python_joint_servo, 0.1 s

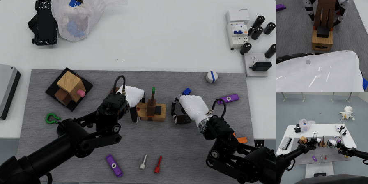R joints 43 -30 10 82 -80 -13 -24, 433 -104 60, 6 78 -62, 100 -1 8, 0, tips -54 123 180, -63 153 201, -63 120 151, -83 124 141, -103 129 132. L joints -50 -3 -25 -59 95 -20 35, 436 -1 64, -25 -46 -85, 96 -21 -17, 52, tips 35 104 188, 38 190 198, 43 127 147, 64 131 139, 85 135 132. Camera 150 3 977, 36 1 -93, 2 -100 0
right.servo_j([0.753, -0.532, 0.181, 1.433, -1.392, -0.229, -0.426])
right.gripper.move(0.000)
right.move_thumb(-0.054, 0.123, 0.180)
right.move_index(-0.063, 0.153, 0.201)
right.move_middle(-0.063, 0.120, 0.151)
right.move_ring(-0.083, 0.124, 0.141)
right.move_little(-0.103, 0.129, 0.132)
left.servo_j([-0.876, -0.047, -0.443, -1.036, 1.662, -0.345, 0.611])
left.gripper.move(0.052)
left.move_thumb(0.035, 0.104, 0.188)
left.move_index(0.038, 0.190, 0.198)
left.move_middle(0.043, 0.127, 0.147)
left.move_ring(0.064, 0.131, 0.139)
left.move_little(0.085, 0.135, 0.132)

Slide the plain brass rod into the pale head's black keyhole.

right.servo_j([0.759, -0.555, 0.188, 1.450, -1.382, -0.219, -0.426])
right.move_thumb(-0.054, 0.122, 0.180)
right.move_index(-0.063, 0.152, 0.200)
left.servo_j([-0.895, -0.040, -0.416, -1.029, 1.632, -0.336, 0.614])
left.gripper.move(0.006)
